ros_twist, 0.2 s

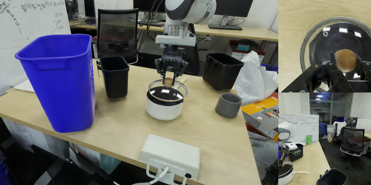R 633 23 147, -18 24 -95, 82 57 -2, 36. Camera 259 506 465, 64 -55 -53, -64 -77 2

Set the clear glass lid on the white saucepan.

twist: {linear: {x: 0.002, y: -0.002, z: -0.001}, angular: {x: -0.01, y: -0.01, z: 0.00}}
gripper: {position: 0.000}
